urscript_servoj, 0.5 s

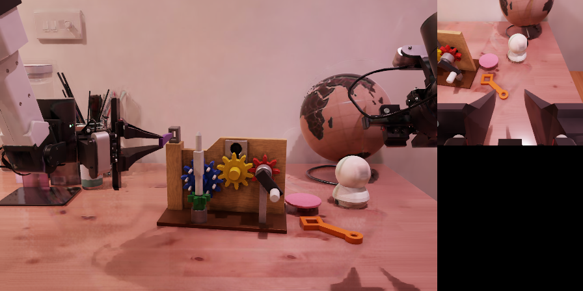R joints 10 33 35 -35 9 5, 245 -284 214, 82 1 -57, 1 -100 0, 37. L joints -6 107 42 63 61 96, 393 112 181, 40 -92 -3, -3 -5 100, 17. Camera -338 -16 350, 97 1 -23, 2 -100 0
servoj([0.1785, 0.5739, 0.6118, -0.6105, 0.1520, 0.0873]) # right
rq_move(147) # right
servoj([-0.1059, 1.8719, 0.7277, 1.1064, 1.0589, 1.6782]) # left
rq_move(207) # left

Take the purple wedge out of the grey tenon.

rq_move(144) # right
servoj([-0.1159, 1.6688, 0.8144, 0.2682, 0.8815, 2.2909]) # left
rq_move(255) # left
